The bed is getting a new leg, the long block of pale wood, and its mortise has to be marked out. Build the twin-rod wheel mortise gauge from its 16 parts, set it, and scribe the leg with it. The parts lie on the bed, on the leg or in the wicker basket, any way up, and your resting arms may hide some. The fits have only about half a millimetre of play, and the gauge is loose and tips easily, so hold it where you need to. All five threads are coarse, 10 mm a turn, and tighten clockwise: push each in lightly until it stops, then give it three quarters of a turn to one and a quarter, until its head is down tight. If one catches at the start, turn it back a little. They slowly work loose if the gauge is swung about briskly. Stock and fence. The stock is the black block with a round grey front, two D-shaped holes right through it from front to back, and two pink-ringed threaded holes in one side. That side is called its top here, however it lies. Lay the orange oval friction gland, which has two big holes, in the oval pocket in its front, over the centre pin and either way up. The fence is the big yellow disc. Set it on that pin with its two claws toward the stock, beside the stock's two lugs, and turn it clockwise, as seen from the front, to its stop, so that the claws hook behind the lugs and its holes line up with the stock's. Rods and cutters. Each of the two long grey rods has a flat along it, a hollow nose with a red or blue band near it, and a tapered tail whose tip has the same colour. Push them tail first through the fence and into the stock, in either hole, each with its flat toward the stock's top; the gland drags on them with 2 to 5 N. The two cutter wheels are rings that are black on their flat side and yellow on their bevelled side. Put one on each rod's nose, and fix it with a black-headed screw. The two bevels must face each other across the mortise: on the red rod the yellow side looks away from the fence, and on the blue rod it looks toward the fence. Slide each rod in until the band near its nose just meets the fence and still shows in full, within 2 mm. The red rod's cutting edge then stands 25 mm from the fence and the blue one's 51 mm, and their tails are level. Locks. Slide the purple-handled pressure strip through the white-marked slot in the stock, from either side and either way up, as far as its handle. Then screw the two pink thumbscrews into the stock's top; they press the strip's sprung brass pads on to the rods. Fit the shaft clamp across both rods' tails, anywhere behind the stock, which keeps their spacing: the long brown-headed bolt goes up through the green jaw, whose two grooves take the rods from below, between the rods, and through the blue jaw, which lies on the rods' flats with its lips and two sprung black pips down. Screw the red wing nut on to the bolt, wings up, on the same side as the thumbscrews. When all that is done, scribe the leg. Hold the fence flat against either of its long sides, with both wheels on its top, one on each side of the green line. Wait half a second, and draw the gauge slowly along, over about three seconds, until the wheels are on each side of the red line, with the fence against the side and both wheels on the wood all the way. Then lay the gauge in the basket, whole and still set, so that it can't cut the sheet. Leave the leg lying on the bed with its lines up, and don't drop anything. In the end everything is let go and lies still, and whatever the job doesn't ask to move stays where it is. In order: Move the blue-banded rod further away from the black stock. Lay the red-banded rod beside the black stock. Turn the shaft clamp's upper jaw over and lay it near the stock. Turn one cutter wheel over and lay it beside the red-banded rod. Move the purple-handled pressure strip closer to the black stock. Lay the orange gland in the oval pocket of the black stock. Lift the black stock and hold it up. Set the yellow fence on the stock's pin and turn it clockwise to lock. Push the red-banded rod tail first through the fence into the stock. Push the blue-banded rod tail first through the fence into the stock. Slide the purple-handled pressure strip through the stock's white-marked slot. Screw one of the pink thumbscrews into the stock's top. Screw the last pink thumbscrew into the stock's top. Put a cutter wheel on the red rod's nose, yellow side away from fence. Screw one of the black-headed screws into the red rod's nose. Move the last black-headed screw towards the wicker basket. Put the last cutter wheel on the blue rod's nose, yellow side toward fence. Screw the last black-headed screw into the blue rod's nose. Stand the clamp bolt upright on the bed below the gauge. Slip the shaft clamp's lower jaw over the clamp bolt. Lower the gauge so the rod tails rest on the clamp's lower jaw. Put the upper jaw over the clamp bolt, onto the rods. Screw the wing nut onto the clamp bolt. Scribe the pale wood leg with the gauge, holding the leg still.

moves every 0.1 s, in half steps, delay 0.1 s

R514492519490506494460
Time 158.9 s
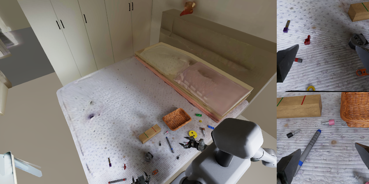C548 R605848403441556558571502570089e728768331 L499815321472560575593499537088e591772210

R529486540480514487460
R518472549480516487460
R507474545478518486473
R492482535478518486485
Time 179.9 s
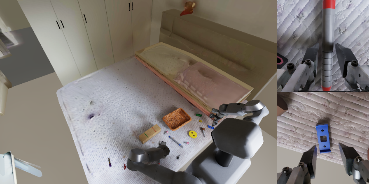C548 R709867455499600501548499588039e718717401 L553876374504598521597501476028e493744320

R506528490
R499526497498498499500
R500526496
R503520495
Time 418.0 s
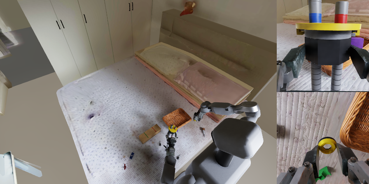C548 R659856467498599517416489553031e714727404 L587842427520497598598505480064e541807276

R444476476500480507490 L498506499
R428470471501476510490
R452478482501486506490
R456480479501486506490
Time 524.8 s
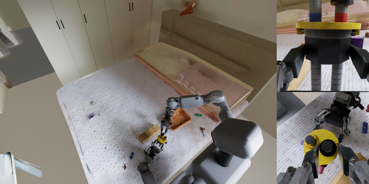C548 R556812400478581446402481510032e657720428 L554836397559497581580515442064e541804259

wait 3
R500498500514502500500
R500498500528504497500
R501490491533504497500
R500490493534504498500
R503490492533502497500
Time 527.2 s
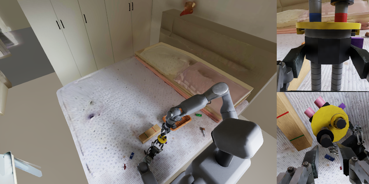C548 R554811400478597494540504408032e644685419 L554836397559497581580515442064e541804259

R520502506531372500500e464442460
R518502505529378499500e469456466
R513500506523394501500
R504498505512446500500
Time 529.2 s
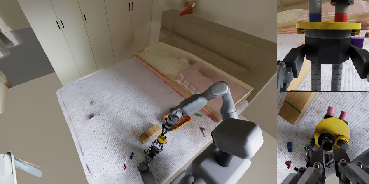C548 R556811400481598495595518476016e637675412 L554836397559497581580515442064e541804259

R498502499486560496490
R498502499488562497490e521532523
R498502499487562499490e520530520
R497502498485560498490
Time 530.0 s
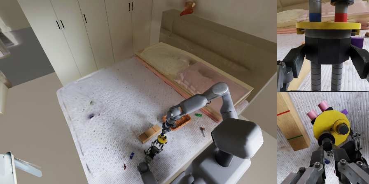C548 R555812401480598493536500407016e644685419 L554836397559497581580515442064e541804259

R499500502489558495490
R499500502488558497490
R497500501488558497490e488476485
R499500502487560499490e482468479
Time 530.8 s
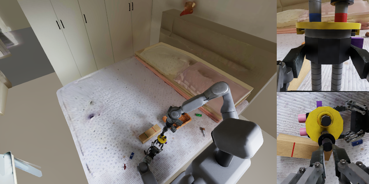C548 R555812401478597492446481418016e640679415 L554836397559497581580515442064e541804259

R500500500488560497490
R500500500488560497490
R500500500488560497490e516516512
R502500501487560499490e523524517
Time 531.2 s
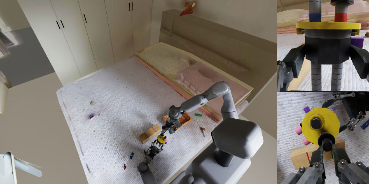C548 R555812402477597493415476453016e641679415 L554836397559497581580515442064e541804259

R500502500485560498490
R500502500485560498490
R500500500487560499490
R500500500488560497490
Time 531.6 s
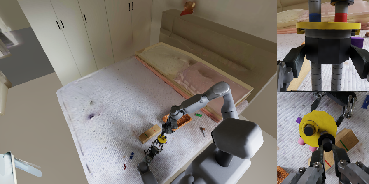C548 R556812402476597493403476499015e644682418 L554836398559497581580515442064e541804259

R500502500488560497490e522534518
R500502500487562499490e525540520
R498502499485562498490
R500502500487560499490
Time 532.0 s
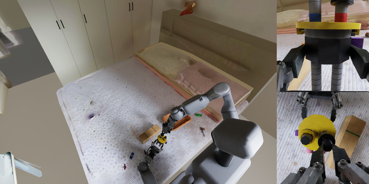C548 R556813402476597495413481545015e648688421 L554835398559497581580515442064e541804259

R500502500487562499490
R500500500487562499490e506514506
R500500500488560497490e480470487
R501500503489558495490
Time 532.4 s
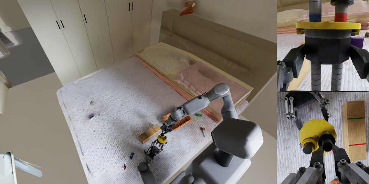C548 R556813401476597495444490582015e650692423 L554836397559497581580515442064e541804259

R501498503490558496490
R501498503492552497490e482472487
R501498503492542497490e484476488
R501500503492540497490
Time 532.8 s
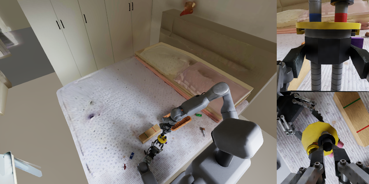C548 R556813401477597496482500598015e645686420 L554836397559497581580515442064e541804259

R499500502492540497490
R500500500494540498490e480472483
R500500500494542498490e474464477
R502498501492540497490
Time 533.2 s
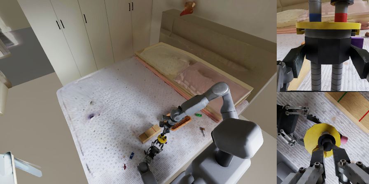C548 R556814401477597497514507599015e643683418 L554836397559497581580515442064e541804259

R502498501492540497490
R499500502492542497490e489488491
R500500500492540497490e492494495
R502498501497522498490
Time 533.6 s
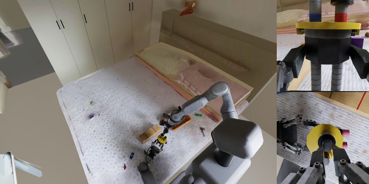C548 R556813400478598497544513589015e640680416 L554836397559497581580515442064e541804259

R502498501
R500500500
hold
R500500500500500500518
R500500500500500500518
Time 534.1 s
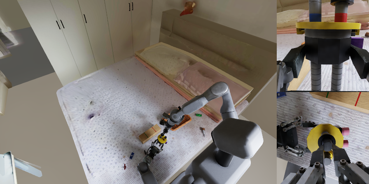C548 R556813400479598497549513586016e640679416 L554836397559497581580515442064e541804259

R500500500500500500515
R500500500500500500506
hold
hold
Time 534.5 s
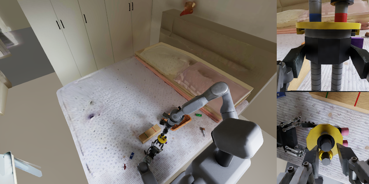C548 R556813401479598498549513586032e640679416 L554836397559497581580515442064e541804259

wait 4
R498502499497500501500
R496504500494498501500
R496506500
R494506501494500501500
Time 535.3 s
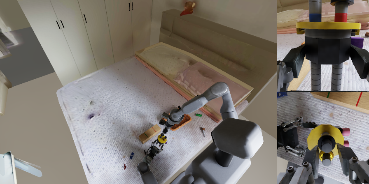C548 R556814401478598496549515586032e640680416 L554836397559497581580515442064e541804259

R498504499505456503500
R500504500517412506500
R502502494520402506500
R503502495520402506500
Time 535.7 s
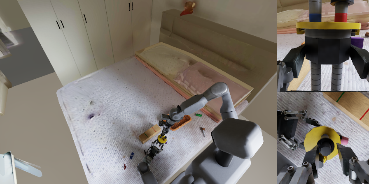C548 R555814402477597494508508599032e641682417 L554836397559497581580515442064e541804259

R504502493520398506500
R506502494521394504500e470460472
R508502498524390503500e461452464
R510500506526396504500
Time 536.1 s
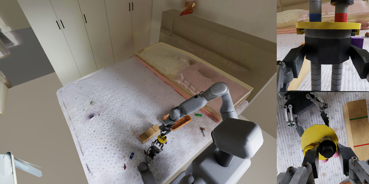C548 R554814400477597492438491578032e639680416 L554836397559497581580515442064e541804259

R508500505523402505500
R507500504523404505500
R506500506525402506500e498498499
R507500504523402505500e506506506
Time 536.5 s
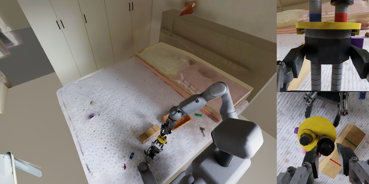C548 R555814401478597493403478509032e634674411 L554836397559497581580515442064e541804259

R502502497510448504500
R499502497502490501500
R500502500501500498467
R502502501501500498467
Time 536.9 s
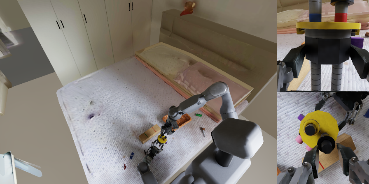C548 R555814401478597492406477475027e635675412 L554836397559497581580515442064e541804259

R502502501500500500478
R502502501500500500485
R502500501500500500485
R502500501500500500485
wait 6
R500500500496520500490
R500500500491542499490
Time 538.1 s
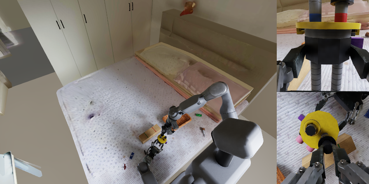C548 R555814401478597492405477479016e635675412 L554836397559497581580515442064e541804259

R500500500489548498490e520520517
R500500500490548496490e520524520
R498500499489548498490
R498502499489548498490
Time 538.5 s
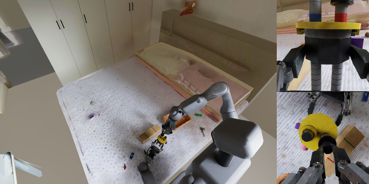C548 R556814401477597493403479514016e638678414 L554836397559497581580515442064e541804259

R500500500500500500490
R500500500500500500490
R500500500497514498490
hold
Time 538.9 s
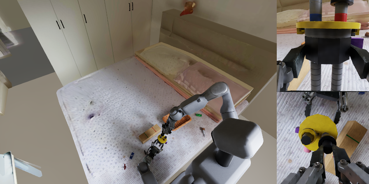C548 R556815401477597493406480527016e640679416 L554836397559497581580515442064e541804259

hold
hold
R498500499500502500514
R498500499500502500512
R500500500500500500509
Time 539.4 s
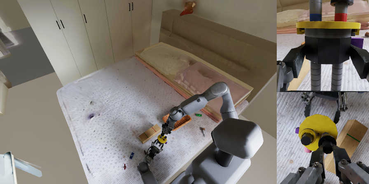C548 R556815401478597493406480528020e640680416 L554836397559497581580515442064e541804259

hold
hold
hold
hold
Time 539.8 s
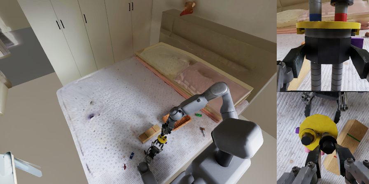C548 R556815401478597494406481529026e640679416 L554836397559497581580515442064e541804259

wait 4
R504478500
R508458503
R512448510
R518448516
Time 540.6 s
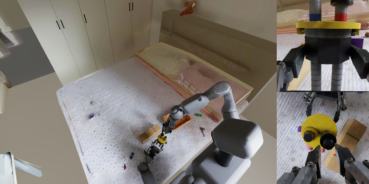C548 R557810402478597493406481528026e643677415 L554836397559497581580515442064e541804259

R532466535504500500500
R543482551508500498500e552496500
R544494547507500497500e546502503
R542498543507500497500
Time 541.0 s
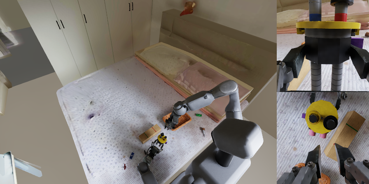C548 R564804409479598497406480527026e652674413 L554836397559497581580515442064e541804259

R551504546509500496500
R556506550509500496500
R537504528
R538506526506500499500e532506501
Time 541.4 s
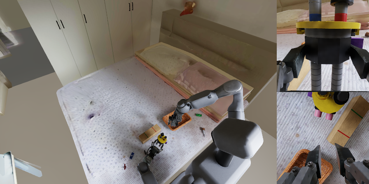C548 R573805418481598502405481525026e659673413 L554836397559497581580515442064e541804259

R550510537509498496500e539508501
R561514541510500495500
R539508525507500497500
R540508523506500499500
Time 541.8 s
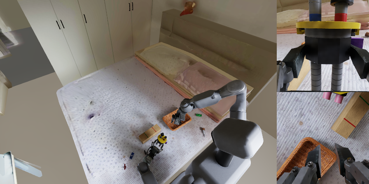C548 R582806425483598508404481522026e666674413 L554836397559497581580515442064e541804259

R550512534509500496500
R563516535510500495500
R541510521507500497500e530508498
R542512520507500497500e533512500
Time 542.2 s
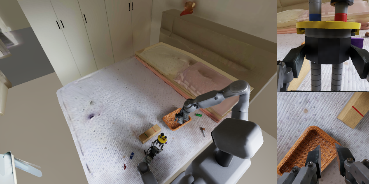C548 R591809432485598515404482520026e671674412 L554836397559497581580515442064e541804259

R551516528509500496500
R565522529509500496500
R541514517507500497500
R544516513507502497500
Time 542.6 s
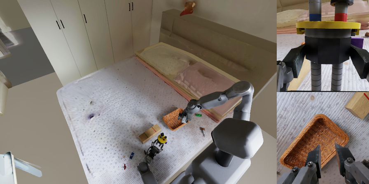C548 R601812438487597521403483518026e677676411 L554836397559497581580515442064e541804259

R554518523511498498500
R568526524510500495500
R545516512507502497500
R544518509507500497500
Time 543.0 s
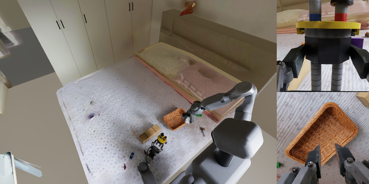C548 R611815442489595528403484516026e681677410 L554836397559497581580515442064e541804259

R554522515512498496500
R569530515513500494500
R544520504505500496500e527518498
R547522501505500496500e532522499
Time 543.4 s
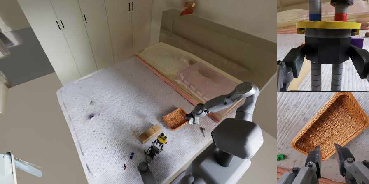C548 R621820446491593535402486513026e685678410 L554836397559497581580515442064e541804259

R553526510511500498500
R567536502512500496500
R546526498507500497500
R548530492505500496500e528526501
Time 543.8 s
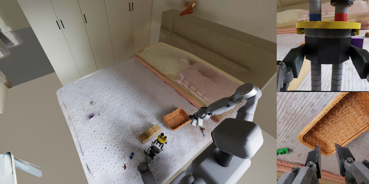C548 R631824448493590543401487511026e690682410 L554836397559497581580515442064e541804259

R555532499510498495500e532534501
R570544490509502494500
R545530488
R545532486505500496500
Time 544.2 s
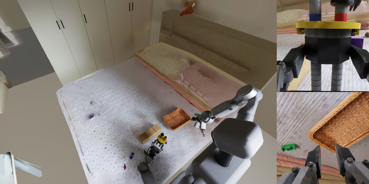C548 R642830449495587549401489509026e694687410 L554836397559497581580515442064e541804259

R553534491511498498500e532542501
R569548480509500494500e540552500
R547534482
R545532481505500496500
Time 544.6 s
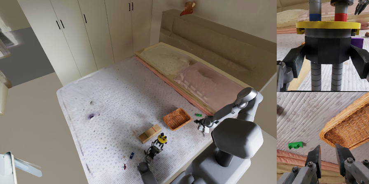C548 R651836447496583555401491507026e699694410 L554836397559497581580515442064e541804259

R551536487512498496500e530550498
R569552473509500494500e561574482
R546536479505502496500
R545534477505502496500
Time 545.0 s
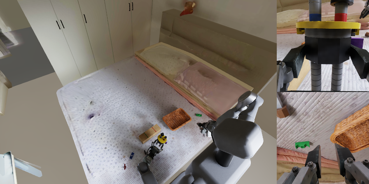C548 R660843445497579561400494504026e706704409 L554836397559497581580515442064e541804259

R547536478511500498500
R564550467509504496500
R545536474
R543534473504504498500
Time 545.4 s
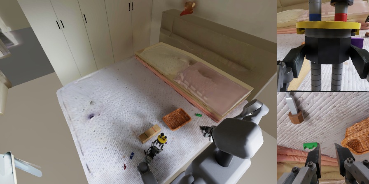C548 R668849441499575567400496503026e719717399 L554836397559497581580515442064e541804259

R541538472511498498500
R558552456509502496500
R543536470504506498500e555560402
R532532473502504497500e544552405
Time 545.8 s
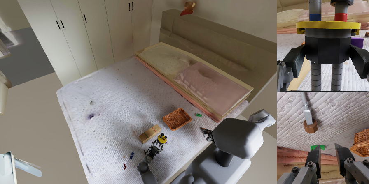C548 R676856436499570571400498501026e729729385 L554836397559497581580515442064e541804259

R526524478507502500500
R533532471504504498500
R522526481e519540425
R514520485503502499500e518538419
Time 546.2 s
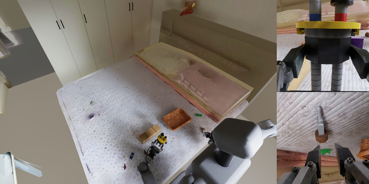C548 R680862432500568574400500501026e735738371 L554836397559497581580515442064e541804259

R515510491
R511512498
R504512505e506524449
R503512507e506530435
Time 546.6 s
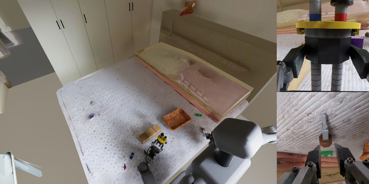C548 R682864430501567574400500501026e737743361 L554836397559497581580515442064e541804259

R509510508
R509512508
R505512508e498526451
R501508503e498522454
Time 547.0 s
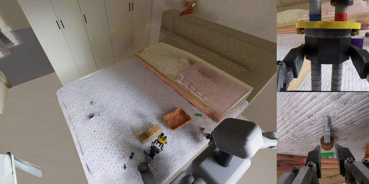C548 R683867432501567574400500501026e737747353 L554836397559497581580515442064e541804259

R505500503
R501498503
hold
hold
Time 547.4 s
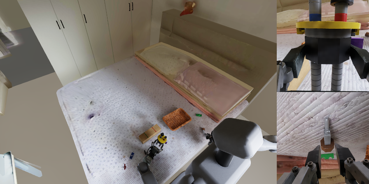C548 R683868432501567574400500502026e737750348 L554836397559497581580515442064e541804259

R500510514
R500520526501504498500
R499514521e488542459
R495512518e485544448
R503514518502506501500
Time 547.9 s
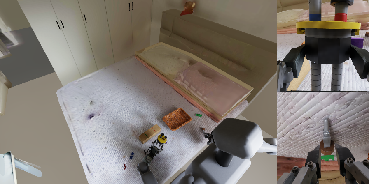C548 R683871435503567574400501503026e735755345 L554836397559497581580515442064e541804259

R502510523502506501500
R498508515
R498508511e487528468
R499512509e482532460
